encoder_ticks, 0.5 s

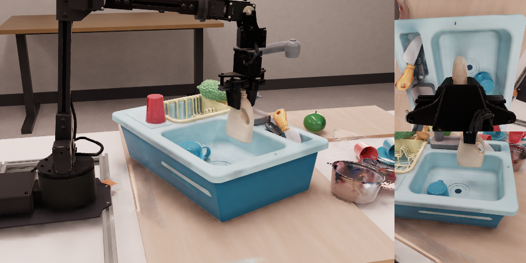R joints -1 6 -1 -1 85 69, 322 -1 195, -3 0 -100, -94 -35 2, 20. Camera 77 -807 449, 19 92 -35, 98 -20 0
2039,2114,2042,2040,3014,2832,20

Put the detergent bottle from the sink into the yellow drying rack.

2039,2108,2024,2042,3020,2831,0
